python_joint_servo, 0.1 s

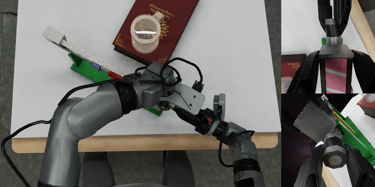R joints -2 -31 11 27 55 13 68, 237 -120 111, 50 86 1, 59 -34 -73, 28. L joints -107 7 -105 26 -53 26 -53, 254 -92 164, -12 -22 -97, -85 53 -1, 42. Camera 125 -11 952, 18 -1 -98, -4 -100 0
right.servo_j([-0.033, -0.538, 0.193, 0.469, 0.958, 0.231, 1.192])
right.gripper.move(0.028)
left.servo_j([-1.863, 0.128, -1.839, 0.453, -0.926, 0.452, -0.922])
left.gripper.move(0.042)

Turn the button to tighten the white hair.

right.servo_j([-0.028, -0.537, 0.187, 0.467, 0.964, 0.239, 1.190])
right.gripper.move(0.014)
left.servo_j([-1.862, 0.129, -1.838, 0.453, -0.924, 0.456, -0.924])
left.gripper.move(0.055)
